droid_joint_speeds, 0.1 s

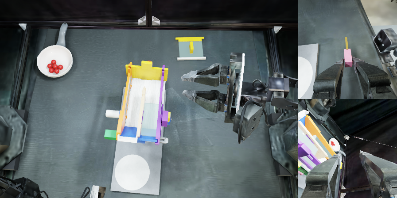R joints -9 -36 49 8 -2 -66, 57 -92 328, 14 97 -20, 54 9 84, 31. L joints -41 23 40 -51 -41 26, -219 46 46, -10 -88 -47, -99 12 -2, 12. Camera -173 -23 868, 35 2 -94, 2 -100 -1

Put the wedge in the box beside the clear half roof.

[-0.02, 0.49, -0.05, 0.31, -0.86, -1.63, 0.49, -0.02, -0.52, 0.27, -0.34, -0.64, -0.69, 1.00]
